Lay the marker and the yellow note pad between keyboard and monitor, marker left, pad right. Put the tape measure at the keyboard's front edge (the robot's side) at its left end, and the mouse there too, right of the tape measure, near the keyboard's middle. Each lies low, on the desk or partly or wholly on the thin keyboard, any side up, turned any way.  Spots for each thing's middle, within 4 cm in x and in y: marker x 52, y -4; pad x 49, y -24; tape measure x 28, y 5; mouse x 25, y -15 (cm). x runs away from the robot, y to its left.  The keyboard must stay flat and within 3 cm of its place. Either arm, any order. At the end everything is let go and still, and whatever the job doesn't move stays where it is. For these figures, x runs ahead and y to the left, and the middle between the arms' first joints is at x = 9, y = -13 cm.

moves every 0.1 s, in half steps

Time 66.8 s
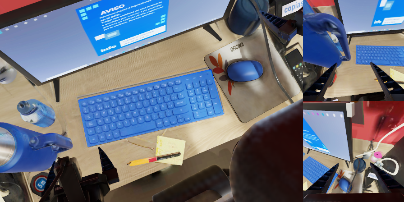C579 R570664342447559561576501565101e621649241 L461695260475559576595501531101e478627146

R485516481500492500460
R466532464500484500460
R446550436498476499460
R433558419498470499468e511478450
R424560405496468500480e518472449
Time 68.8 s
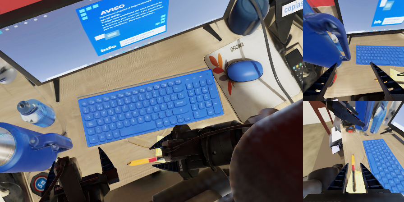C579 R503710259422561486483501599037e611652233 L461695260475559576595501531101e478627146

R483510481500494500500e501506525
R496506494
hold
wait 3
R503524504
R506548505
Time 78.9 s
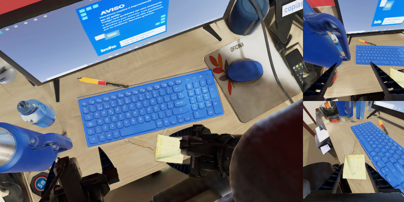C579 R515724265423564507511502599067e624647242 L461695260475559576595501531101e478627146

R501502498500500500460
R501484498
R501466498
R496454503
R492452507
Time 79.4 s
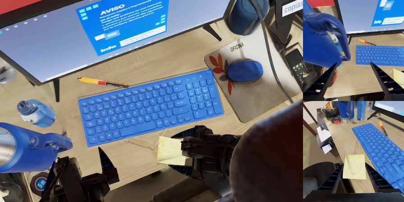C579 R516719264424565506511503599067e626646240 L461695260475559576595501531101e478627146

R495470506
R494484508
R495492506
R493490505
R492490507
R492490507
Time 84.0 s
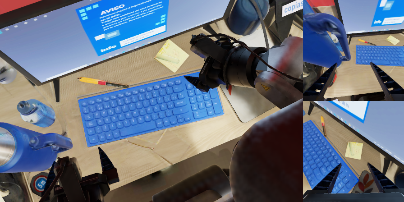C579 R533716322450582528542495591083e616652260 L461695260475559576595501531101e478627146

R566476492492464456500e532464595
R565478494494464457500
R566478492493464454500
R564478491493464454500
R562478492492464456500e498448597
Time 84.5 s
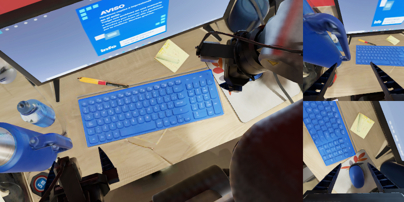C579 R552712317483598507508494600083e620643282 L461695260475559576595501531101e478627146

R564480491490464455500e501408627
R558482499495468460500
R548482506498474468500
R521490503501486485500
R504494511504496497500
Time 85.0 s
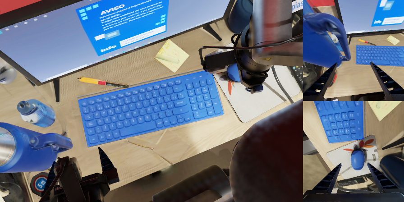C579 R564710314509600501486500599083e618627301 L461695260475559576595501531101e478627146

R496496505
R494496504
R494496504
R494496504
R494498504
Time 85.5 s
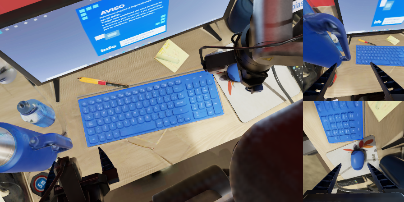C579 R563710315509600501486500599083e619627301 L461695260475559576595501531101e478627146

R496498503
hold
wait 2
R518516513500500500494
R536530526500502500494
R537538520
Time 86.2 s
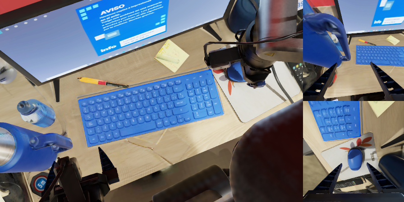C579 R567713318508600501487500599078e620626301 L461695260475559576595501531101e478627146

R520538510e498486513
R506540501e489488517
R509538504
R504534502
R502530496
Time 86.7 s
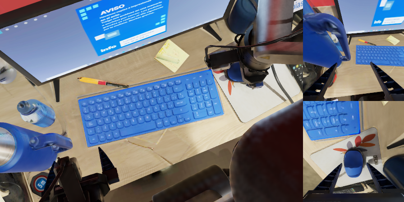C579 R568722319508600502487499599078e619626302 L461695260475559576595501531101e478627146

R502518496e492498507
R502508496e494494508
R504500502
hold
hold
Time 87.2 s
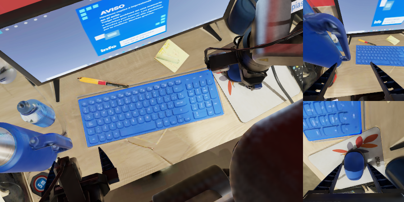C579 R568724319508600501487500599078e618625303 L461695260475559576595501531101e478627146

hold
hold
R502500501501500498460
R502500501500500500460
R500500500500498500460
R498500499500500500460
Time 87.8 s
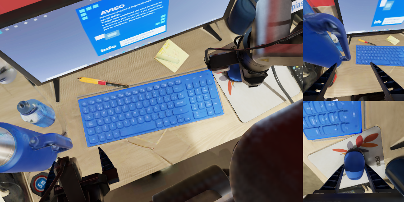C579 R568724319508600501487500599059e618625303 L461695260475559576595501531101e478627146

R498500499500500500460
R500500500500500500460
R496480498
R492460494
R485454495
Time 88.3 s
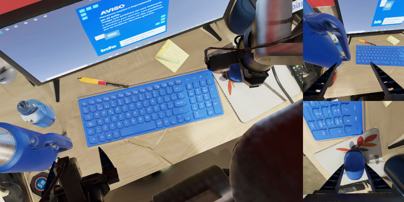C579 R567719318509600501487500599059e619624304 L461695260475559576595501531101e478627146

R484458492
R489474495e494476517
R496490500e495480515
R502498505
hold
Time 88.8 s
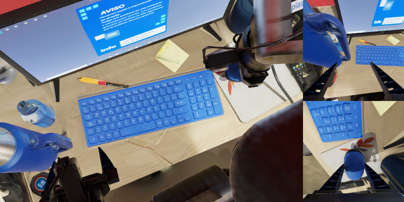C579 R566715317508600501487500599059e618621306 L461695260475559576595501531101e478627146

hold
hold
R483502481
R465504458
R437504427
R427506416e434530512
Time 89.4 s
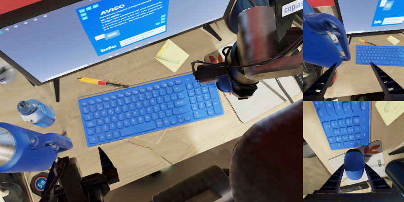C579 R558716307509600501489500599059e611626306 L461695260475559576595501531101e478627146

R418506407e421532513
R418504412500498500490
R416504406
R417506404
R420506408e384506502
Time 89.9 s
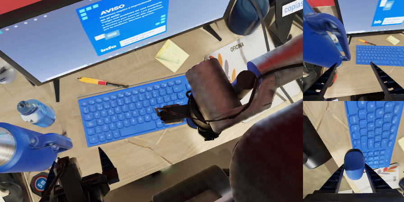C579 R538717283509600500490500599059e589634306 L461695260475559576595501531101e478627146

R419506410
R428506423
R439508433500500500490e412504475
R466520464
R486530489
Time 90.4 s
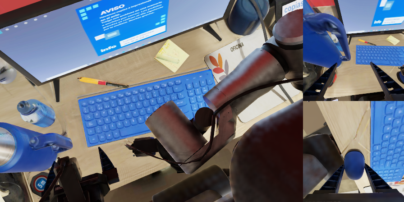C579 R523721268508600501489500599059e568635302 L461695260475559576595501531101e478627146

R502530501
R502522496e478480509
R500510496e479476512
R498500508
hold
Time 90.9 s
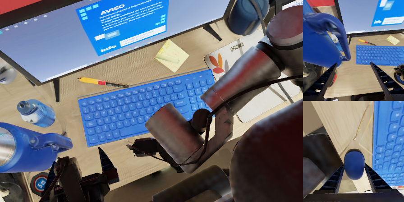C579 R524724267509600501489500599059e566633303 L461695260475559576595501531101e479627146

hold
hold
R500498500500500500516 L478514481496482498467
R500496500500500500516 L456528463494464495467
R500474500500500500514e482468518 L440540444492450494480
R500454500e475452528 L432544438492442494500
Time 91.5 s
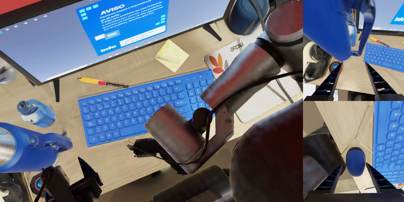C579 R524721267509600500490501600074e566630305 L451701252457563565583499555069e491630147

R508434515503496508500 L431548436491442491500
R524426523500498513500 L432544438491444491500
R539438530498500519500 L447532454494456495500
R542454532498500521500e581438548 L464522469496470498500
R538470523498500517500e563444535 L481512484498486499500e477508502
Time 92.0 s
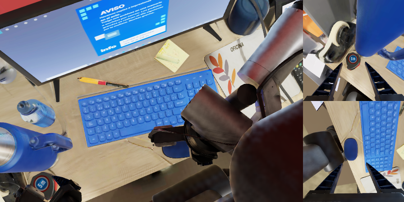C579 R531707272495600499489500599074e577618315 L438709240440569541556499583069e504637155

R528478520499500511500 L494504495e459500489
R514488509
R505496503
hold
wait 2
L492520507
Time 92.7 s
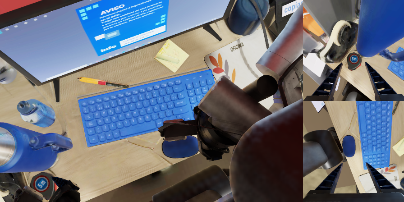C579 R534704274492600499489500599074e582613318 L438710240440569540556500583069e499638154

L483538516
L483538516
L488534512e470518512
L493532505e471512508
L498532504
